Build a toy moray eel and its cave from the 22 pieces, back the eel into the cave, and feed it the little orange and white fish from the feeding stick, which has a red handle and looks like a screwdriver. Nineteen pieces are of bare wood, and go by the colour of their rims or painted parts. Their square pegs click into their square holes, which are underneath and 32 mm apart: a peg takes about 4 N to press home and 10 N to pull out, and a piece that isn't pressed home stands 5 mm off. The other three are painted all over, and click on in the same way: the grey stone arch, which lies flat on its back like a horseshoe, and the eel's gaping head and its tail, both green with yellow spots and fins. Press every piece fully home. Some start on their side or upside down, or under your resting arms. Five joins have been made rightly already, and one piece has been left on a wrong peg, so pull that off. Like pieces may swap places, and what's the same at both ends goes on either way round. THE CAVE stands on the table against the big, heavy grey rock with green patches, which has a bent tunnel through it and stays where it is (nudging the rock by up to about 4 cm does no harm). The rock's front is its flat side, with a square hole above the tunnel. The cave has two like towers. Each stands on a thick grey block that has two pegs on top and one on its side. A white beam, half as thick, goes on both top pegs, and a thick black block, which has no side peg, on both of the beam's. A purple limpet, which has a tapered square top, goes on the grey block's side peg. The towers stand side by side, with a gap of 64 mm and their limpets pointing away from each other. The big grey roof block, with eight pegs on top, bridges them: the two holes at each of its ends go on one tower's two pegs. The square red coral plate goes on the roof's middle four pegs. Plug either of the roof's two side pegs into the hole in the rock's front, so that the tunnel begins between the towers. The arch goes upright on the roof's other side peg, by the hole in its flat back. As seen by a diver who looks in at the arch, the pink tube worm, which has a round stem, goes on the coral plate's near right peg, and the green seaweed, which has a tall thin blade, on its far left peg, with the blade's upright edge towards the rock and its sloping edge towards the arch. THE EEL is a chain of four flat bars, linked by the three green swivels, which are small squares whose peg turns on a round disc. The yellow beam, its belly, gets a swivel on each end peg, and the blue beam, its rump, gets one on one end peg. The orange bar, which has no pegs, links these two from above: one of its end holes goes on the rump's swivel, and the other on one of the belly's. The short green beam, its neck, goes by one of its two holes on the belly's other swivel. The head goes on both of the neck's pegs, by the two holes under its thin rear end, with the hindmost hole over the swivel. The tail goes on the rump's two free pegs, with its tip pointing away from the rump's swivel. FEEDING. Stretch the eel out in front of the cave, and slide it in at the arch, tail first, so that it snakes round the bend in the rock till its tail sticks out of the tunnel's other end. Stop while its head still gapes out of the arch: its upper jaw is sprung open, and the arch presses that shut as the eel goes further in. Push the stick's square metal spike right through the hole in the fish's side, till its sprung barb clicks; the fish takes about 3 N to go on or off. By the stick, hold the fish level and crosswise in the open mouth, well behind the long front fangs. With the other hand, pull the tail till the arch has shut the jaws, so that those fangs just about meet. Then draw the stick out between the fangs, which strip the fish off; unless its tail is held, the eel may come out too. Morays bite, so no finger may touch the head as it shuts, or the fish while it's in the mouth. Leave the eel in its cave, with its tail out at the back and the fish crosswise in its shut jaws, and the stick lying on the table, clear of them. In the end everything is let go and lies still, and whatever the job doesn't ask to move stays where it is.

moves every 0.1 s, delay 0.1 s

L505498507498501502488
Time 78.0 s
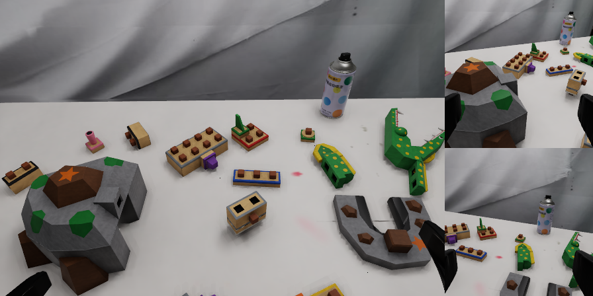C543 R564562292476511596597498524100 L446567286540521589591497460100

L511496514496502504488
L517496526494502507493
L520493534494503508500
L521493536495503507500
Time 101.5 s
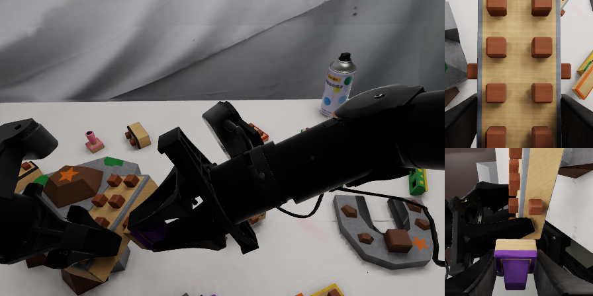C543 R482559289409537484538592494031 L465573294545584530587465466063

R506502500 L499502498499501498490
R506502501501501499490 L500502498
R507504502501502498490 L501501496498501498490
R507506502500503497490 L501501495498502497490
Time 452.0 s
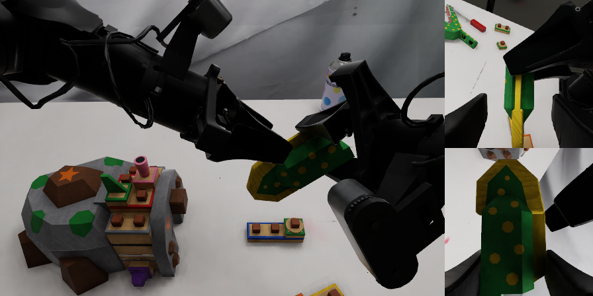C543 R527551308452552571452417528049 L516547306587550499518468407055

R500498500
hold
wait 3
L507505499499502499500
L513508499498503498500
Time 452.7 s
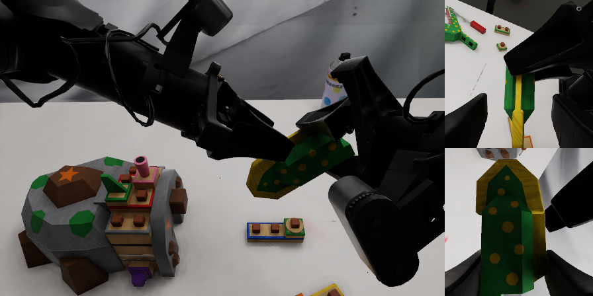C543 R527551308452552571452417528049 L516547306587549499517468407055

L513508499498503498500
L512507499
L511506499499501499500
L511505499
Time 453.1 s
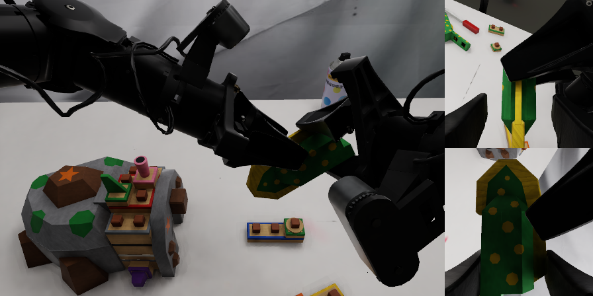C543 R527551308452552571452417528049 L520550306588548495514466407055

L509505500
L506503501
L506502501
L507502500
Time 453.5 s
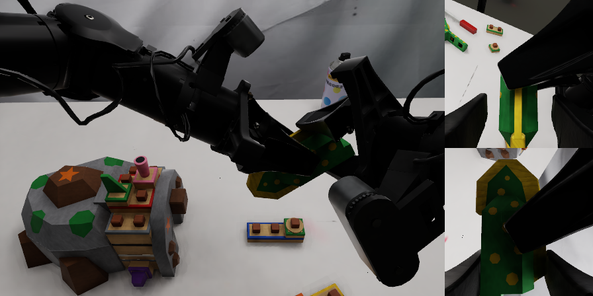C543 R527551308452552571452417528049 L523551306588548495514465407055

L508503499
L506503500
L503502501500500499490
L501500501500500499490
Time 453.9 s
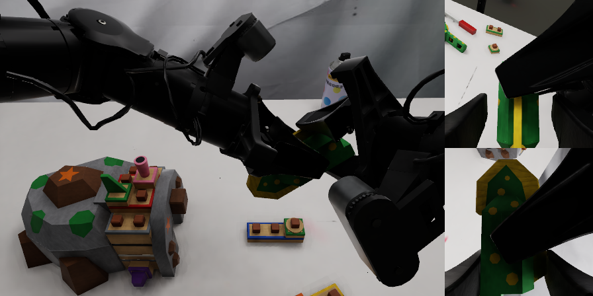C543 R527551308452552571452417528049 L525552305588547495513465407052

L500500501500500500495
hold
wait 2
L499500500500500500492
L499501500500500500492
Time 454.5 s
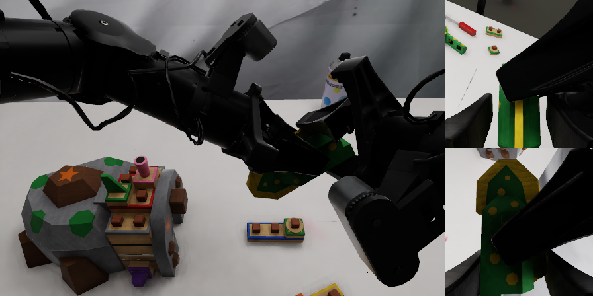C543 R527551308452552571452417528049 L526552306588547495513465407042

hold
hold
hold
hold
L500500499500500500482
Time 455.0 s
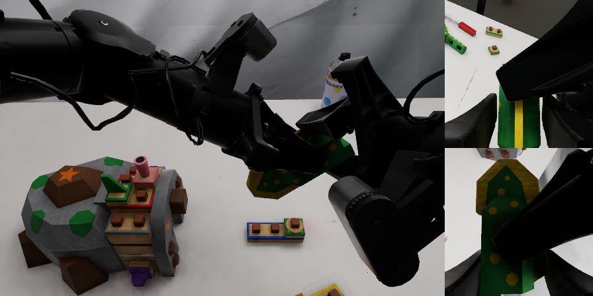C543 R527551308452552571452417528049 L526552306588547495513465407038

L500500499500500500482
L500500500500500500490
L500500500500500500490
L500500500500500500490
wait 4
R500500500500500500514
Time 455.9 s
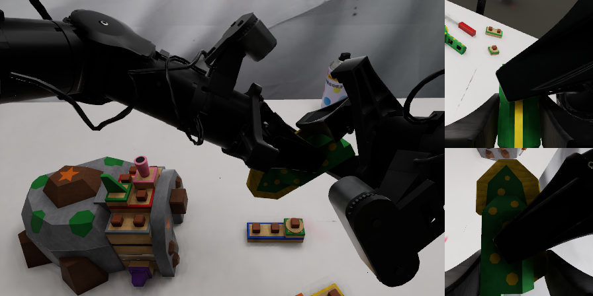C543 R527551308452552571452417528049 L526552305588547495513465407031

R500500500500500500513
R500500500500500500509
hold
hold
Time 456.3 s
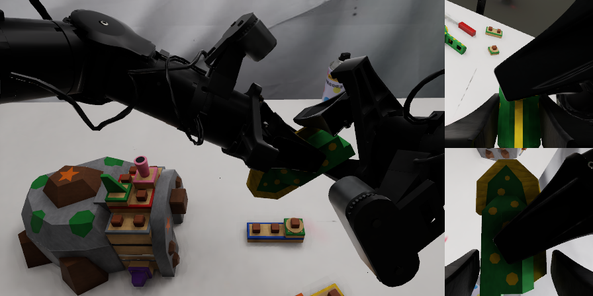C543 R527551308452552571452417528061 L526552305588547495513465407031

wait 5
R503496494
R507492488
R510490485
R510492486
R509494488
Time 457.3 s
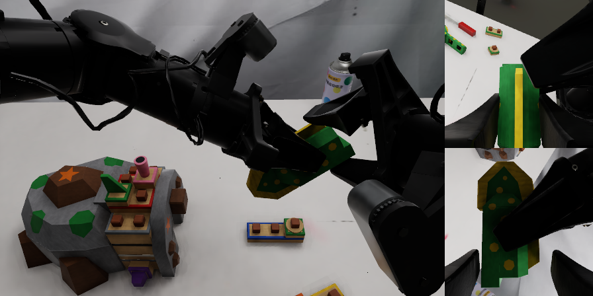C543 R530547304452551572452417527061 L526552305588547495513465407031

R507496490
R506497492
R504498494
R504498494
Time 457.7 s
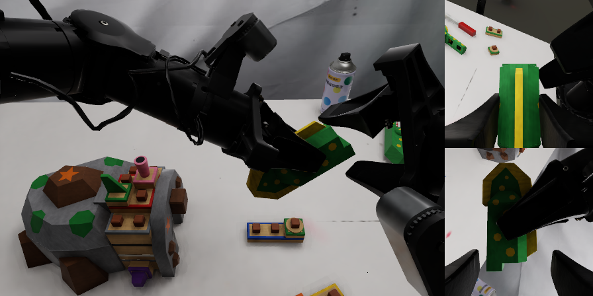C543 R532546302452551571452417527061 L526552305588547495513465407031

R504498494
R505497494
R504498496
R503500498
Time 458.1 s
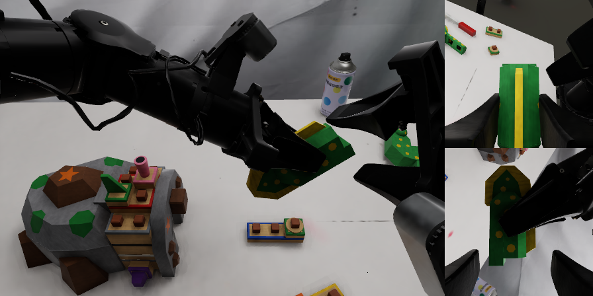C543 R533544300452551571452417527061 L526552305588547495513465407031

hold
hold
hold
L499509502501501503490
L498518504503501506490
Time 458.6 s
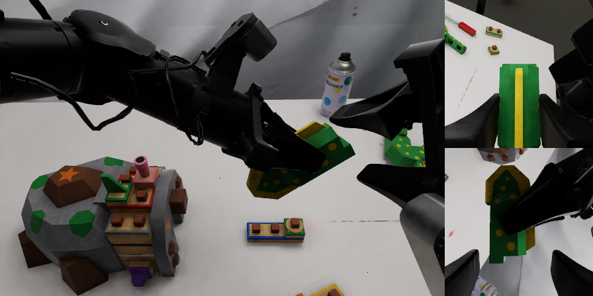C543 R533544299452551571452417528061 L526552305588547495513465407031

L496531508505502509490
L495539512508502512490
L495538511508503512490
L494539511508503512490
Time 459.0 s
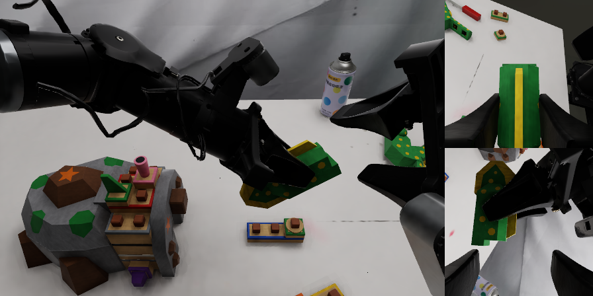C543 R533544299452551571452417528061 L524562308583555495514471405031

L494540511509505513490
L494537511509505512490
L494538512510506512490
L493537514511506512490
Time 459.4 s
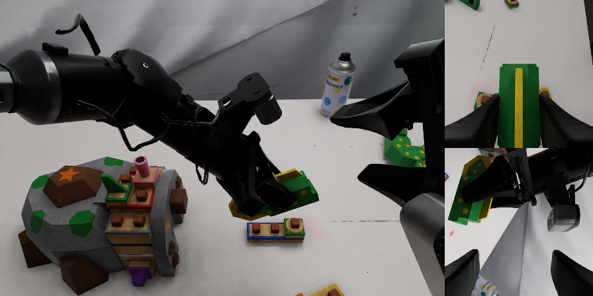C543 R533544299452551571452417528061 L521575310574567495512479403031

L495532513510506511490
L494532514511507511490
L494530514511507511490
L494528513510507510490
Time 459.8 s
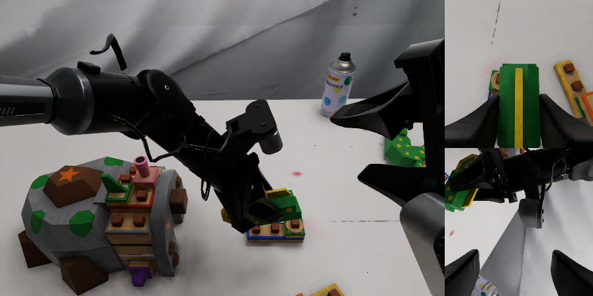C543 R533544299452551571452417528061 L519587314564576497507490401031

L497517509507505506490
L499514508506505505490
L500512508506504504490
L500513508506504504490
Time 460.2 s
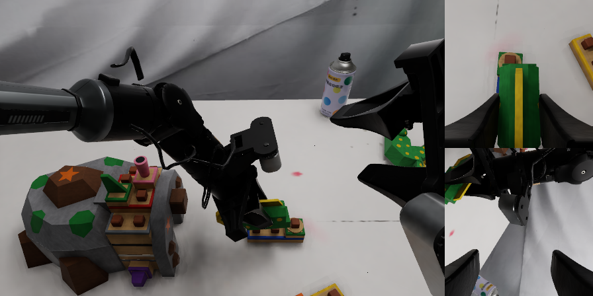C543 R533544299452551571452417528061 L516595316557582498501496400031

L499512507505503503490
L500509506504503502490
L500507505504503502490
L501506504503502501490
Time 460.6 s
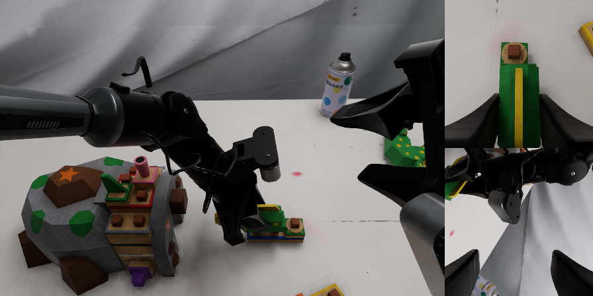C543 R533544299452551571452417528061 L516599317555584499499499400031

L502506504
L502507503
L503505503
L503503502
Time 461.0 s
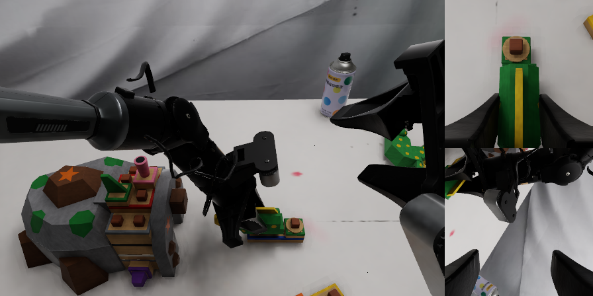C543 R533544299452551571452417528061 L515601318554584499497501400031

L502501501
L502500500
L502499500
L502500500
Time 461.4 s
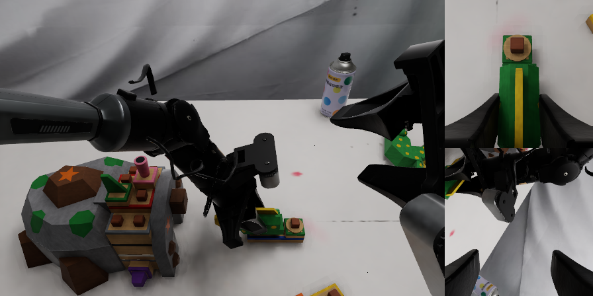C543 R533544299452551571452417528061 L515602318554584499497501400031

hold
hold
hold
hold
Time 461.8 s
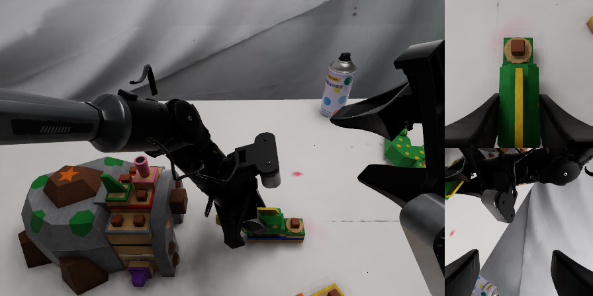C543 R533544299452551571452417528061 L516602318554584500497502400031

hold
L500501500
L501502501
L501503501
L500502501
L501501501
L501501501
L500502501
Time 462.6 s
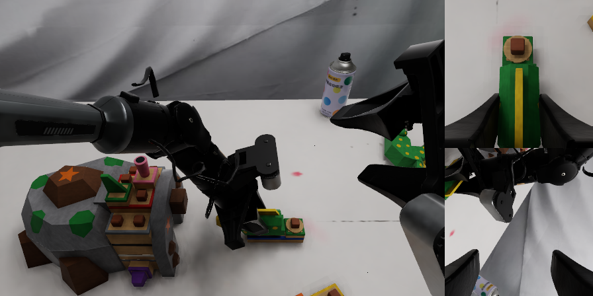C543 R533544299452551571452417528061 L516603318554584500497501400031

L500502501
L500502500
L500503500
L499504500
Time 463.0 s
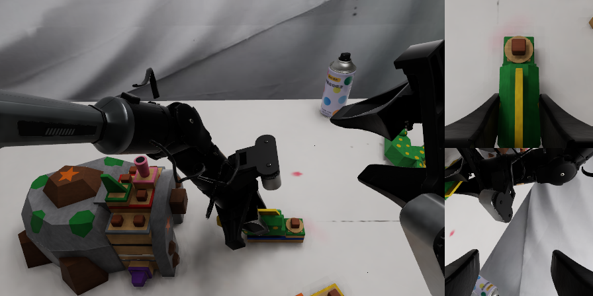C543 R533544299452551571452417528061 L516603318555584500497502400031

L499505499
L499505499
L499505499
L499504499
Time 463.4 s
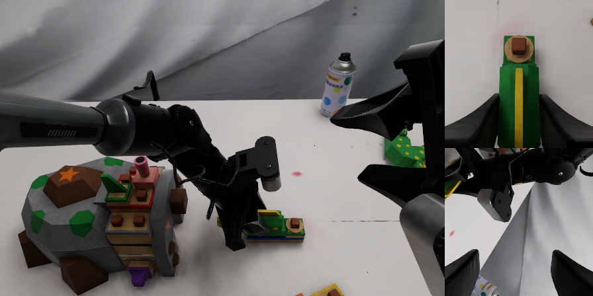C543 R533544299452551571452417528061 L516604318555584500497502400031

L499504499
L498503499
L498503499
L498504499
L499503499
L498503500
L499503500
L499503499
L499502500
L499502500
L499502500
L499502499
L499502499
L499502499
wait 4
L497508497499500502490
L495516495498501503490
L490527491495502506490
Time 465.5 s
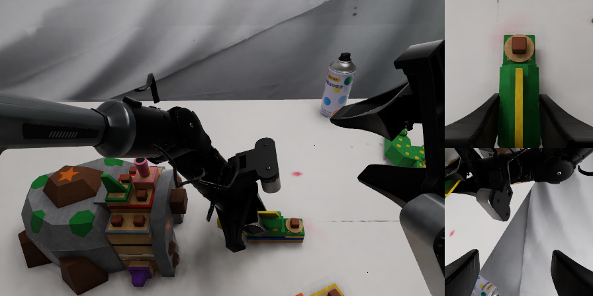C543 R533544299452551571452417528061 L516606318554584500498502400031

L487535488494503508490
L486540486493503509490
L487538487493502508490
L487536487494502508490
L487534488494503508490
L488533488494503508490
L494517494498502504490
L500501501501500500490
L501500502501500500490
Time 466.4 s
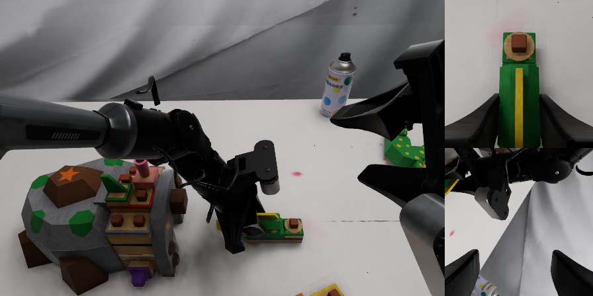C543 R533544299452551571452417528061 L516606318554584500498501400031

L502496502502500499490
L501497502
L501498502
L501498502
L501498502
L501498502
L501498502
L501498502
L501498502
L501499502
L501499502
L501499501
L501499501
L501499501
L501499501501500500514
L501499501500500500514
L501499501500500500509
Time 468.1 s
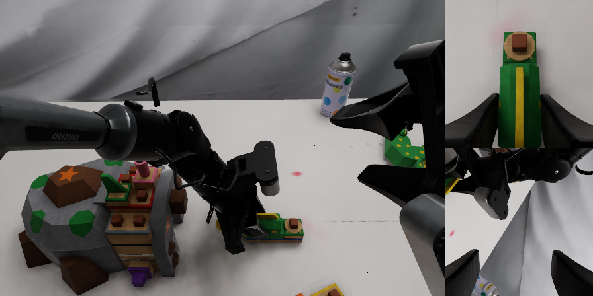C543 R533544299452551571452417528061 L516606319554584501498503400038

L501496499
L501494499
L501495499
L501495500
L501495500
L501495500
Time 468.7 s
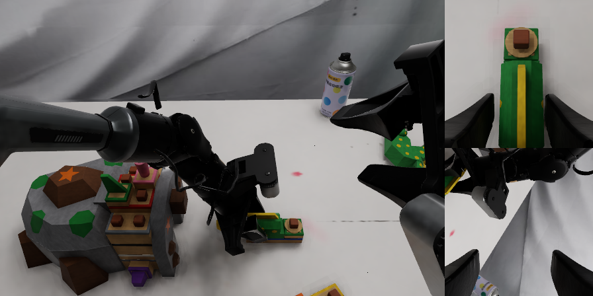C543 R533544299452551571452417528061 L516607319554584501498503400043

L501496501
L501496501
L501498501
hold
